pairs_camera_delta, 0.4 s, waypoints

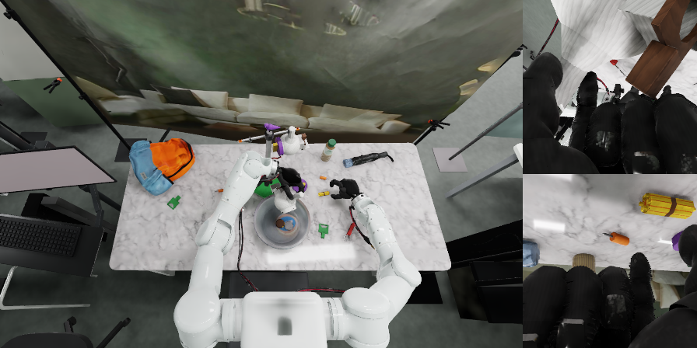R 362 85 1340, -58 34 74, 0 91 -42, 36, tips -30 -142 183, -22 -181 179, -14 -128 91, -2 -131 77, 6 -133 70. L 144 96 1121, 22 97 7, 79 -22 57, 21, tips -30 148 195, -13 165 189, -29 126 96, -17 127 82, -2 122 75. Camera 1313, 0 -43 -90

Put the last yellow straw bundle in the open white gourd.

R: position x=-19 y=+13 z=+52 rotation rx=-0.6 ry=-0.5 rz=+2.4 grip=+2 thumb thumb_x=+0 thumb_y=+0 thumb_z=+0 index index_x=+0 index_y=+0 index_z=+0 ring ring_x=+0 ring_y=+0 ring_z=+0 | L: position x=+0 y=+0 z=+0 rotation rx=+0.0 ry=+0.0 rz=-0.2 grip=-21 thumb thumb_x=+0 thumb_y=+1 thumb_z=+0 index index_x=+0 index_y=+1 index_z=+0
